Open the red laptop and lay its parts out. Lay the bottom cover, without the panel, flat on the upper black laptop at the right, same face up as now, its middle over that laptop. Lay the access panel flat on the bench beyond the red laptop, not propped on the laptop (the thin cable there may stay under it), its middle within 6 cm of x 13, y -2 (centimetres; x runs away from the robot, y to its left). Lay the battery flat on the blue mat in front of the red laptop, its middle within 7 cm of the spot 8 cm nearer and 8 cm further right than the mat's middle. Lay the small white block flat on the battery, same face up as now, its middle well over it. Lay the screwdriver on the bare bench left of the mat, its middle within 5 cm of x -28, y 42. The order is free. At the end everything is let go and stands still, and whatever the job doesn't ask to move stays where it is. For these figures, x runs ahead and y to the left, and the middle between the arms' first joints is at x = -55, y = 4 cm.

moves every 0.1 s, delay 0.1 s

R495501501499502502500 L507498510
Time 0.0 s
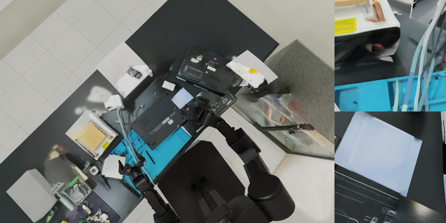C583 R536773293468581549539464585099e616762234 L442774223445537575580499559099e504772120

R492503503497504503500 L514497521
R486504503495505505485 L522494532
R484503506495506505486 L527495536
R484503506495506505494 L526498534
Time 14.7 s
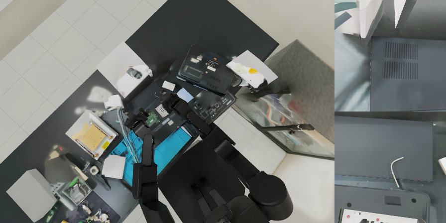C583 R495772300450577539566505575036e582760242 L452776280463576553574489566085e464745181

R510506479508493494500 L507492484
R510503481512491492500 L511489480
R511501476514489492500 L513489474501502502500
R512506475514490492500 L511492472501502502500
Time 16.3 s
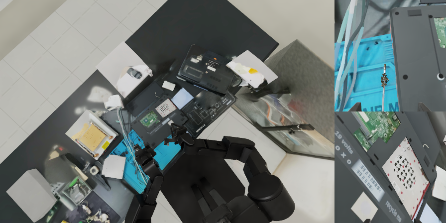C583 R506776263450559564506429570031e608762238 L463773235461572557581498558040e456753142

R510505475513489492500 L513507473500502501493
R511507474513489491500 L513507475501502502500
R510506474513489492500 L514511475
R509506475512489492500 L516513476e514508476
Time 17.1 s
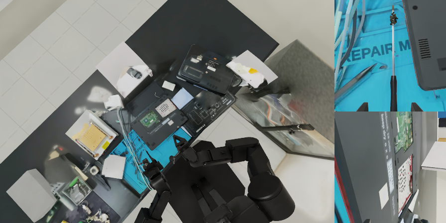C583 R509778247442545568477411540031e612760240 L472781217461571558583500556031e461756125

R502518500504498495500 L504505492
R500514505502500497500 L502501497
R498513507 L500500499
R497511505 L501500498
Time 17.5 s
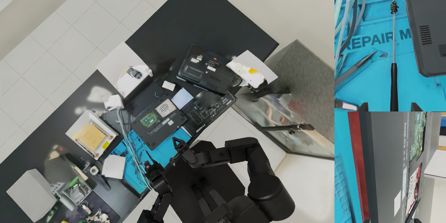C583 R509784246441545567472411535031e612760240 L474783215461571558583500556031e462757122

R497509505 L501501498
R495507503 L501501498
R494506503 L501501498
R494505503
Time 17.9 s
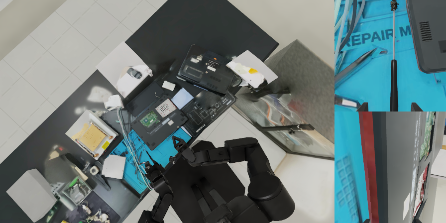C583 R509787247442546567471411536031e611760239 L474783214461571558583500556031e463757122

R496502503
R497500502 L499498501
R497499502 L499498501
R497499502
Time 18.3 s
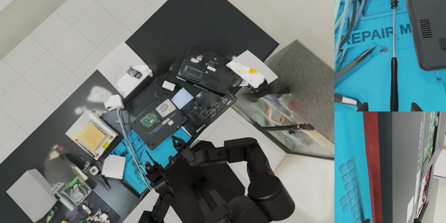C583 R508788247442546567471411536031e611761239 L475783213460571558583500556031e463757121

R497499502
R498499501
hold
hold
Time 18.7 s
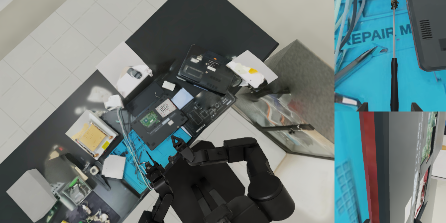C583 R508788248442546568471411535031e610760240 L475783213460571558583500556031e463757121

hold
R498502502
R497504504
R497505505
R498505505
R498504505
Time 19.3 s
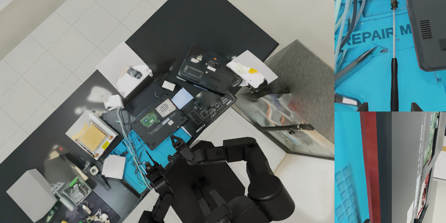C583 R506789249442545567471411535031e609761240 L475783213460571558583500556031e463757121

R497503506
R496503506
R496503507
R496503507
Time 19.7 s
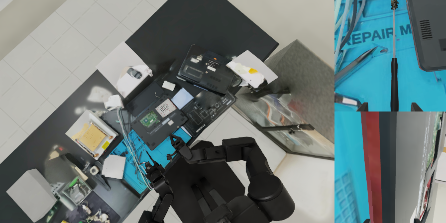C583 R505791250442545567470411534031e608760240 L475783213460571558583500556031e463757121

R498502506
R498501505
R497501505
R497500506
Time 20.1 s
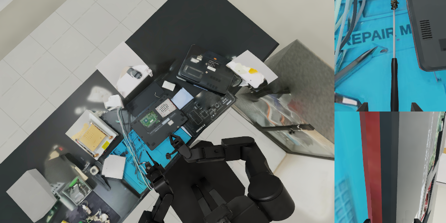C583 R504792251441545567470411534031e607760241 L475783213460571558583500556031e463757121

R497499507
R498500506
R497500506
R500500500500500500500
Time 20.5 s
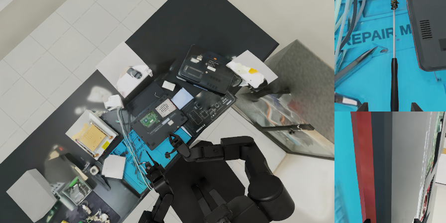C583 R502792252441545567470411534031e606760241 L475783213460571558583500556031e463757121

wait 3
R500496501501500501500
R500493500502500503500
R501489500505501505500
R501486501507501506500
R501488501506500506500
